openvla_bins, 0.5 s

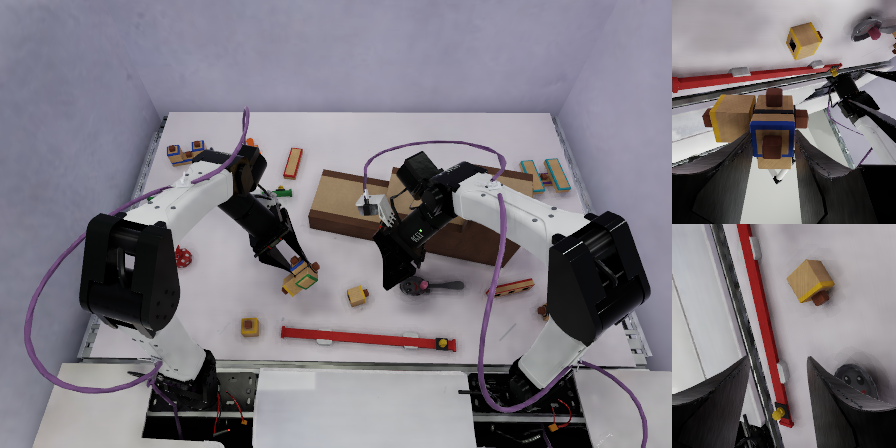R 102 102 783, -64 62 45, 28 -36 89, 45. L -78 74 784, 57 59 57, 78 -61 -15, 31. Camera 836, -2 -51 -86

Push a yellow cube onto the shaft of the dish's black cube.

130 135 145 174 84 106 142 128 127 128 129 128 128 0
